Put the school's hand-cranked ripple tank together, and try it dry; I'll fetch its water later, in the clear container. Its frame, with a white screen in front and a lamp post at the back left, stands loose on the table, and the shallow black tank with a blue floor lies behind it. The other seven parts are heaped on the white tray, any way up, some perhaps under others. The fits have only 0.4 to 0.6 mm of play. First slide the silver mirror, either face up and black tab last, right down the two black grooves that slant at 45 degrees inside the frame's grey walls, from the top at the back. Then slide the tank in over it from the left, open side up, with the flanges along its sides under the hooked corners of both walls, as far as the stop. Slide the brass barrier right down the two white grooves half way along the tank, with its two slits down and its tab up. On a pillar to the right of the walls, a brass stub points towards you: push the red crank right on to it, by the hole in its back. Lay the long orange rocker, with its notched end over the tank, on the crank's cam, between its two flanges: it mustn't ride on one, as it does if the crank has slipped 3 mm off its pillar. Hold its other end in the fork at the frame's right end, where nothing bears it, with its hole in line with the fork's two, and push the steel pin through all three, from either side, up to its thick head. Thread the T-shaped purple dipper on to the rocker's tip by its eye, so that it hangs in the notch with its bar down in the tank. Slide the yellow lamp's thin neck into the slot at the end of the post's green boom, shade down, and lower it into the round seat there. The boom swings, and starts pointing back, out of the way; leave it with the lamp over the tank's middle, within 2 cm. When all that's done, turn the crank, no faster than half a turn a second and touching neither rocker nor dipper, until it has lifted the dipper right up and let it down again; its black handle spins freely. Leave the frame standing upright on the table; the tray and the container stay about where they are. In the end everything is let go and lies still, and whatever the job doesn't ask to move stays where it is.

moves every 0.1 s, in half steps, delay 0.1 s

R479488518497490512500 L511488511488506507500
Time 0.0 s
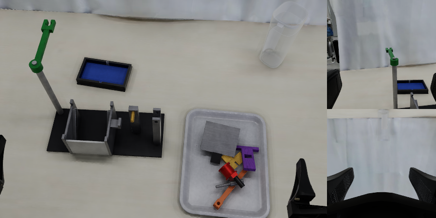C560 R569627301510513599400500510100 L422618311516500599598509485100

R459478535496480522500 L522476522475510512500
R433472565489472539500 L545462543460520521500
R419468589486472551500 L563458559450528526500
R414492605480482550500 L584466574448536530500
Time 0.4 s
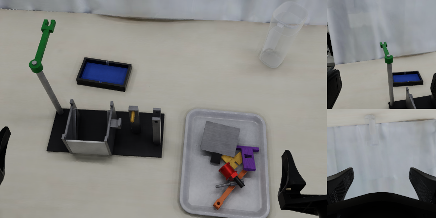C560 R561627307496521598401488498100 L426615315521517596596513476100

R414514613475492544500 L596478581448542528500
R424546606472504528500 L609494582452548524500
R431566600471512516500 L618504579453552520500
R440590581474516502500 L622514575459552515500
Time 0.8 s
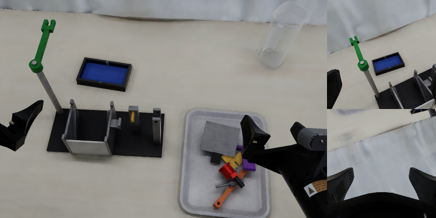C560 R547631321481534592407465494100 L439611326534544583587519454100

R443604569475518494500 L624522571463550513500
R452618548481520481495 L627532562469552508500
R459624535482520475495 L627540556470552506500
R475612520488518471500 L626548550474554502500
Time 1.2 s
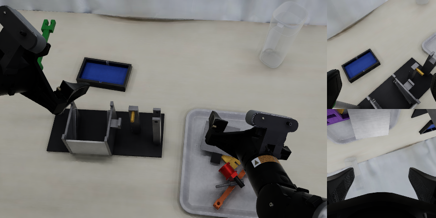C560 R536653332492552585405470509097 L460616341550566556567511426100

R485596509494516470500 L628550544474554498500
R494568502498512474500 L627558536476552496500
R498548500500510478500 L627564528477552494500
R500524502501506486500 L624570521481552489500
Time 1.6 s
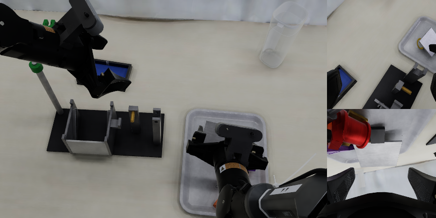C560 R533669333506558581403485518096 L480625350562573530543500410100

R500508506503504492500 L621574515481552487500
R502498506 L605568506485546485500
R500496506 L590560497487540487500
R500498506 L567542491491530489500
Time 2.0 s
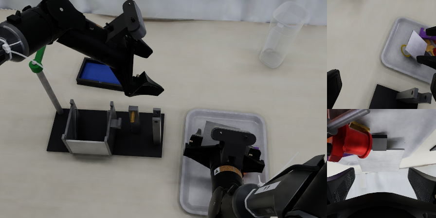C560 R533671333510557581403489519096 L496637354569572508521491403100

R500498506 L551528490493522488500
R500498504 L533512491495514492500
L519502492496508494500
L513498491498506496500
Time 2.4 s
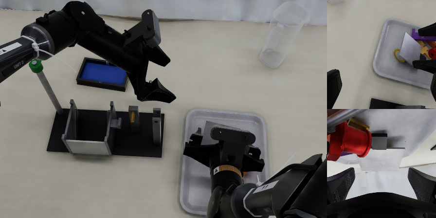C560 R533671333511556582403490520096 L504644354573569496508486401100

L511496491498504496500
L511496491
L510496493
L510498493
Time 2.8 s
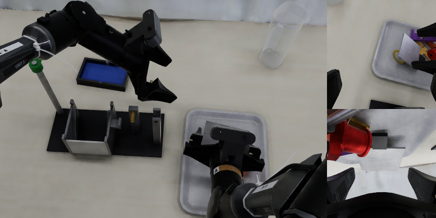C560 R533671333511556582403490520096 L504644354573568496507486401100

L506498496
hold
hold
hold
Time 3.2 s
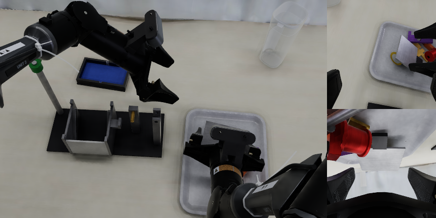C560 R533671333511556582403490520096 L505643353574567494506485401100

hold
R507512513500500504500
R512524525499502508500
R509528535501500508500
R505526540
R500518530
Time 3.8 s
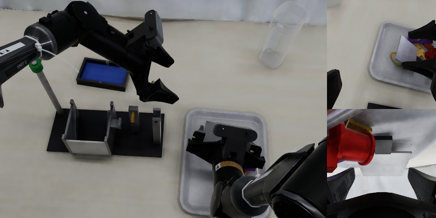C560 R535675337510557581403488521096 L505643353574567494506485401100

R500510522
R499504512
R501502508
R500500504
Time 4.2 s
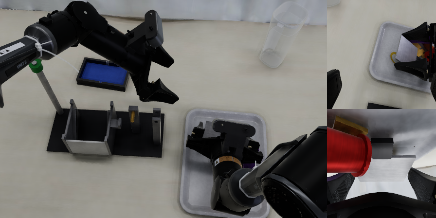C560 R535677340509557582403488520096 L505643353574567494506485401100

hold
R500498504500500502473
R500498504500500502473
R500500502500500502485
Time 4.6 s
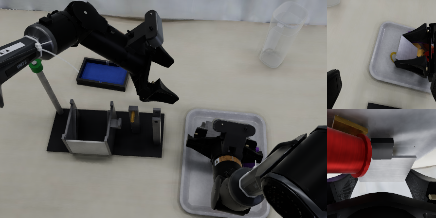C560 R535677340509557582403488520082 L505643353574567494506485401100

R500500500500500500488
R500500500500500500488
R500500500500500500488
hold
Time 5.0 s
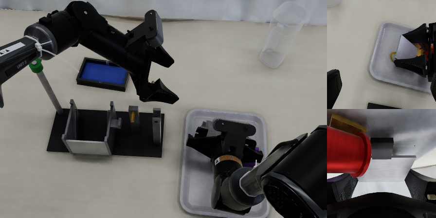C560 R535677340509557582403487520081 L505643353574567494506485401100

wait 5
R498490498 L488498501507494508500
R498480498 L478496502513486513500
R498464498 L460490503526478522492
R498450498 L446480506536472525492
R486448499493500515490 L436470507544470525489
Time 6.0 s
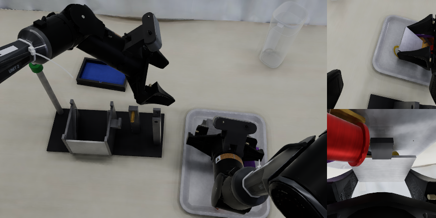C560 R535674340509557582403487520081 L502643352569573503512492401095

R474450502486500527490 L433462509548470522493
R452456502475498546490 L432452507552472518491
R436458499469496561490 L434444505555474514494
R425448492465492567490 L438434499559478508490
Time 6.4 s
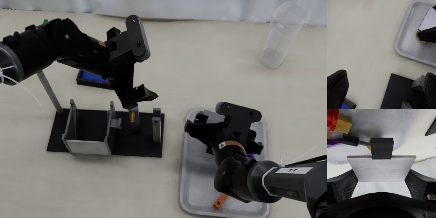C560 R530666341500564577406473522081 L492637351557576530524519405083

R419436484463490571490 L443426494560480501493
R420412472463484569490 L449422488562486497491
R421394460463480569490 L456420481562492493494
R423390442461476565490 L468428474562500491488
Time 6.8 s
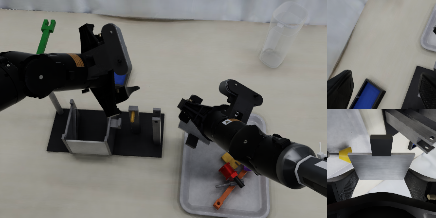C560 R518656339470572563421444526076 L483627349551564557531548418072

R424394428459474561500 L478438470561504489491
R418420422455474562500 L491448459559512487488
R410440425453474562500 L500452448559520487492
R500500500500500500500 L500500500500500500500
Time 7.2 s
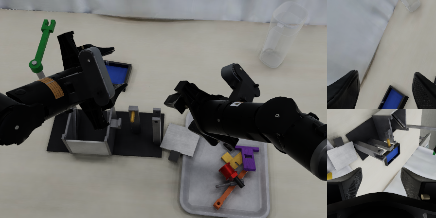C560 R506641330440568542440427533069 L479620343556543571531569434057

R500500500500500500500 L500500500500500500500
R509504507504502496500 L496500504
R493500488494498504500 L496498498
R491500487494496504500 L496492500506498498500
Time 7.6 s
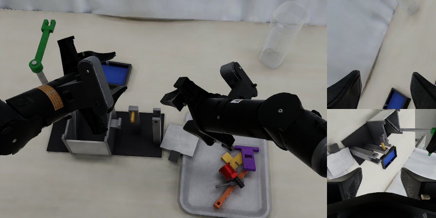C560 R505640331439567542442426534069 L479621341557543571528571435055

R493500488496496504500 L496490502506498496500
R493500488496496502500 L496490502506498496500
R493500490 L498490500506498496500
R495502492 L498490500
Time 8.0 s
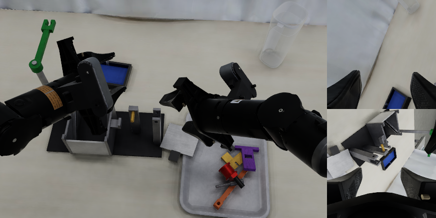C560 R505640330438567541443426534069 L479621342556542571528571436055

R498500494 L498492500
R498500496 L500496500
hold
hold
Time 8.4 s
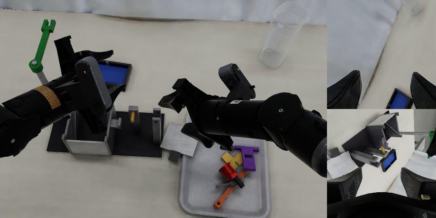C560 R504640329437567539443426535069 L479619342556540572530572437055

hold
R491498493508488493500 L487514513486494503479
R481496485515474489500 L470528526474486506479
R472504474524456478495 L460552529448484506488
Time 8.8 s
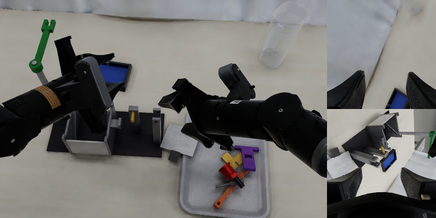C560 R504640329437567539441426533069 L478620342555542572530571436040

R465510467530442470495 L456576527430482505500
R467520462531434463495 L470590500420498500500
R469526462531432461500 L480596475415510492500
R475528462531430463495 L486596447419524484500
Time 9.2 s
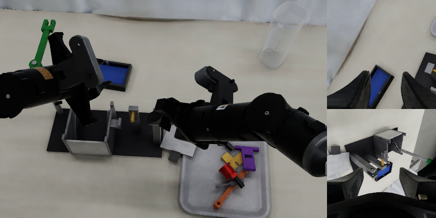C560 R500641324437571531427432507064 L472628346548562562536551421034

R477528464531430463500 L490594427422532476500
R481528465531430465500 L499564430439532467500
R483528467531430465500 L505536437455530461500
R488528471533430465495 L509512455471522464500
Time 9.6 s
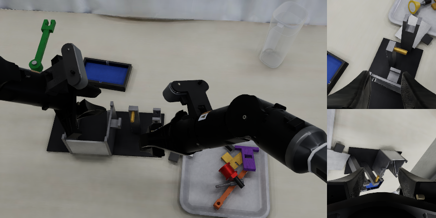C560 R496646317443580518421452463060 L468643338563574525528508404034

R490526473532430467495 L510500467480516469500
R494526474532428467494 L506498479486510481500
R496526476530428468500 L505500486489506489500
R498524480530428468495 L503502488491504493500
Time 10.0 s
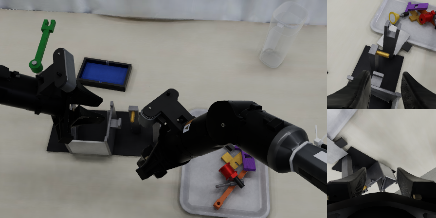C560 R494651312452587510436473428053 L469643335573566514522497402034

R501524484530428468500 L503504488492504495500
R503522488530428468500 L501504488492504495500
R503522490530428468500 L501506488492504497500
R504518494530428468494 L501504492494504496500
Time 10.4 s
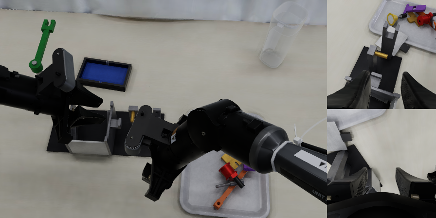C560 R495654309463593507462492408050 L469643334574565514521496402034

R504516496528428468495 L502502494
R506514500528428468494
R506514504527428466500
R507514510525430466495
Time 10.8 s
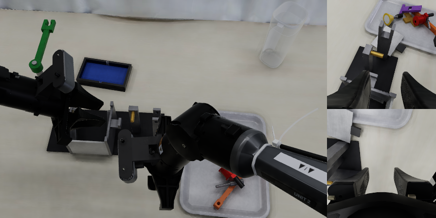C560 R495657308478597509507511401043 L469643333576565510520493402034

R507516513525430464500
R510522521521430462500
R510528529519430460500
R513534537517430457494
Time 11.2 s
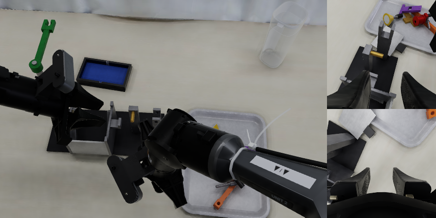C560 R496660310492598516546518413040 L469643333576565510520493402034

R515538539515430455494
R515538541513430455494
R515538543508430453500
R513530539507438459500
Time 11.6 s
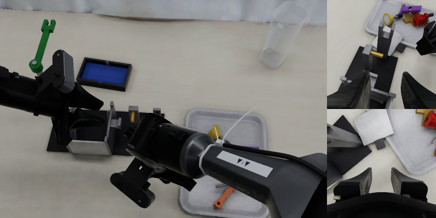C560 R498666315508597522578508438033 L469643333576565510520493402034

R511526533505448463500
R506516526504462474500
R504512520502470480500
R501506512503482488500
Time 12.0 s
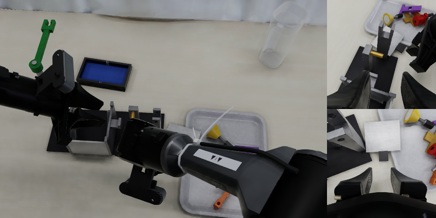C560 R500670320519594528592493461032 L469643333576565510520493402034

R500502506501490492500
R500500504502496496500
hold
hold
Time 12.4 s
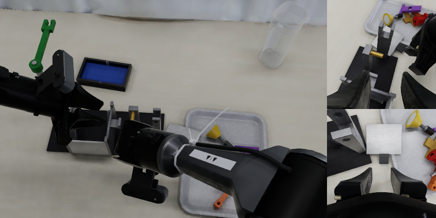C560 R500671321521593529593490466032 L469643333576565510520493402034

hold
hold
hold
hold
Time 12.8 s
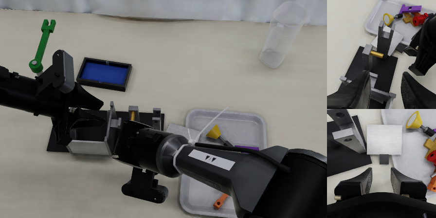C560 R500671321521593530594489467032 L469643333576565510520493402034

hold
R509512509502500500500
R517524517506500500500
R522538520
R524546522
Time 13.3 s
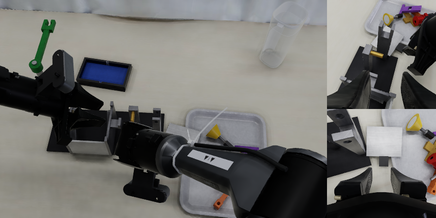C560 R501672322522592532594488468032 L469643333576565510520493402034

R520548521
R517546517
R513536511
R511526507
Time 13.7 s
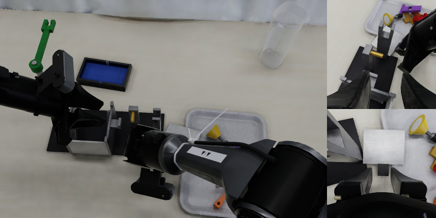C560 R504678325522592533594489468032 L469643333576565510520493402034

R506516502
R506510500
R506508500
R506508500
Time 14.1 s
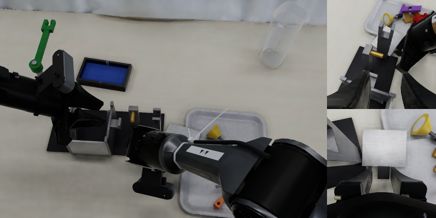C560 R504681326522592533594489468032 L469643333576565510520493402034

R506508498500502502477
R504506498502502502477
R502504500502500502488
R502502498500500500489
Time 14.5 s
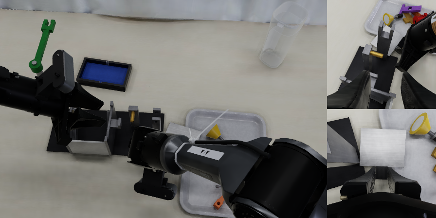C560 R505681326522592533594489467021 L469643333576565510520493402034

R502502498500500500488
hold
hold
hold
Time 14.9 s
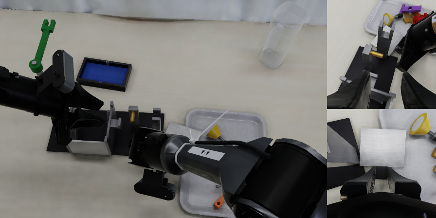C560 R505681326522592534594490467021 L469643333576565510520493402034

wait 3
R500492498
R500480498
R500466498
R500452498
R499438482498498504490
R496430468498494506490
